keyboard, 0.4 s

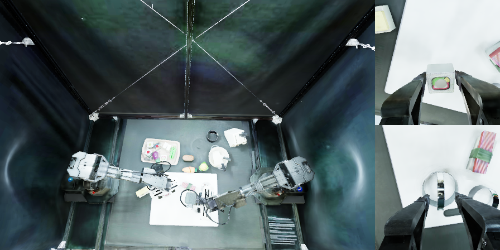R 85 1125 104, -34 94 6, 15 -1 99, 35. L -84 1159 161, -1 100 0, 91 1 42, 36. Camera 1240, 2 90 43, 100 -2 0

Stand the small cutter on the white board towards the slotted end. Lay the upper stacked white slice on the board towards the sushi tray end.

R> f1 L> a1 f11 s21 q3 x11
